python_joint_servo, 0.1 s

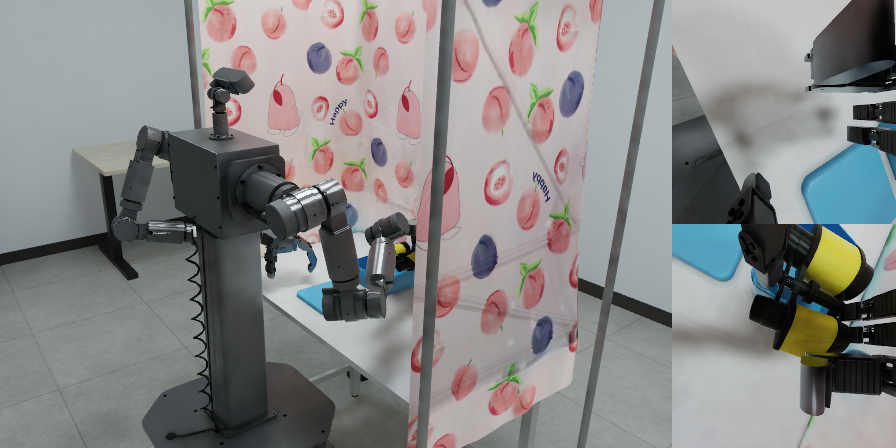R joints -79 87 -132 108 153 41 28, 533 -167 134, 0 11 -99, -99 16 2, 87, tips -58 -46 147, -87 -146 147, -64 -168 144, -6 -90 63. L joints 113 95 108 101 -45 -6 -120, 253 109 59, -18 -15 -97, 98 8 -20, 123, tips -62 50 146, -91 186 128, -72 216 121, -11 105 32. Camera -674 -1444 874, 55 76 -34, 81 -59 0
right.servo_j([-1.376, 1.510, -2.303, 1.883, 2.663, 0.715, 0.483])
right.gripper.move(0.087)
right.move_thumb(-0.058, -0.046, 0.147)
right.move_index(-0.087, -0.146, 0.147)
right.move_middle(-0.064, -0.168, 0.144)
right.move_ring(-0.006, -0.090, 0.063)
left.servo_j([1.980, 1.651, 1.879, 1.760, -0.779, -0.099, -2.101])
left.gripper.move(0.123)
left.move_thumb(-0.062, 0.050, 0.146)
left.move_index(-0.091, 0.186, 0.128)
left.move_middle(-0.072, 0.216, 0.121)
left.move_ring(-0.011, 0.105, 0.032)

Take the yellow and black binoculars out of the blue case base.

right.servo_j([-1.413, 1.340, -2.283, 1.982, 2.680, 0.713, 0.579])
right.gripper.move(0.060)
right.move_thumb(-0.057, -0.046, 0.147)
right.move_ring(-0.006, -0.090, 0.064)
left.servo_j([1.979, 1.652, 1.883, 1.753, -0.778, -0.098, -2.101])
left.gripper.move(0.124)
left.move_thumb(-0.061, 0.050, 0.146)
